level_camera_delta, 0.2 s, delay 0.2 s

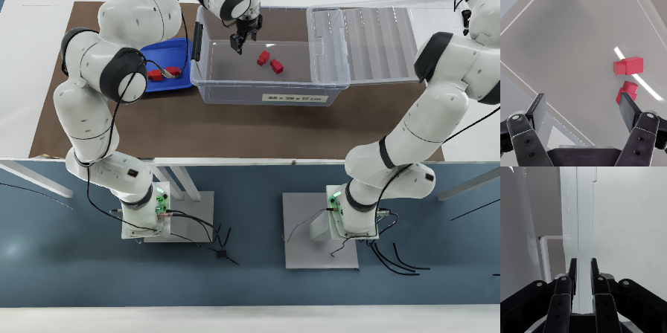R 805 831 847, 9 100 -1, 100 -9 -1, 18. L -4 888 823, 1 100 7, 67 -6 74, 78. Camera 1070, 1 93 36, 100 -1 0

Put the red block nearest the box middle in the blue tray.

R500500500500500500482 L507506518503502503501
